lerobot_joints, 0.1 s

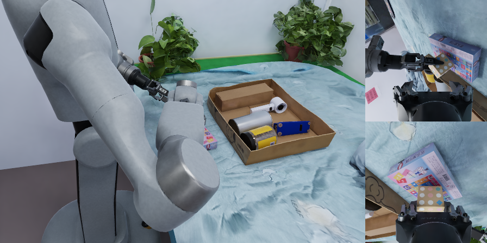R joints -21 37 -56 123 -126 36 -6, 340 12 79, 27 62 -74, -91 40 0, 56. L joints 98 -18 13 -135 97 27 7, 280 71 151, 70 -63 -34, 18 61 -77, 86. Camera 89 -745 679, 22 77 -60, 97 -26 1
{"right_j1.pos": -21.0, "right_j2.pos": 37.0, "right_j3.pos": -55.9, "right_j4.pos": 122.6, "right_j5.pos": -126.0, "right_j6.pos": 36.0, "right_j7.pos": -6.1, "right_grip.pos": 55, "left_j1.pos": 98.0, "left_j2.pos": -17.7, "left_j3.pos": 12.5, "left_j4.pos": -134.7, "left_j5.pos": 97.4, "left_j6.pos": 27.2, "left_j7.pos": 7.0, "left_grip.pos": 84}

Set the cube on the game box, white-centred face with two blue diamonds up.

{"right_j1.pos": -17.4, "right_j2.pos": 38.7, "right_j3.pos": -60.0, "right_j4.pos": 121.6, "right_j5.pos": -123.5, "right_j6.pos": 36.6, "right_j7.pos": -8.7, "right_grip.pos": 33, "left_j1.pos": 100.9, "left_j2.pos": -18.8, "left_j3.pos": 9.3, "left_j4.pos": -134.7, "left_j5.pos": 97.9, "left_j6.pos": 25.9, "left_j7.pos": 6.8, "left_grip.pos": 84}
